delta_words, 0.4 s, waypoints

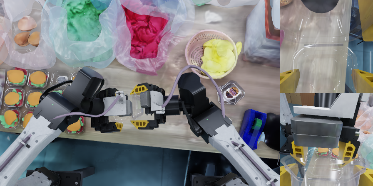R -16 697 136, -96 27 -1, -3 -8 100, 75. L -65 744 130, 62 79 2, 5 -2 -100, 72. Camera 953, 0 97 25, 100 0 0

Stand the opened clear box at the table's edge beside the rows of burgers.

R right 0 tipaway 0 close 2 L right 1 up 2 tipaway 0 close 11
